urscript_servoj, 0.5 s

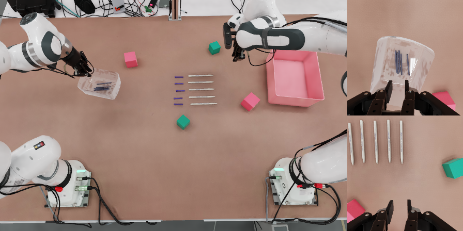R joints 8 18 15 -113 -4 130 -65, 555 -288 165, 0 3 -100, 100 2 0, 29. L joints 37 1 -43 -139 -18 139 -83, 484 447 153, 0 -21 -98, 100 2 0, 27. Camera -93 21 1040, 36 0 -93, -1 -100 -1
servoj([0.1360, 0.3064, 0.2686, -1.9779, -0.0675, 2.2685, -1.1396]) # right
rq_move(172) # right
servoj([0.6521, 0.0137, -0.7567, -2.4213, -0.3137, 2.4248, -1.4489]) # left
rq_move(178) # left

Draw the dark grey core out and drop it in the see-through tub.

servoj([0.1353, 0.2861, 0.2682, -1.9865, -0.0618, 2.2470, -1.1448]) # right
rq_move(173) # right
servoj([0.6639, 0.0049, -0.7703, -2.4054, -0.3209, 2.4031, -1.4433]) # left
rq_move(180) # left
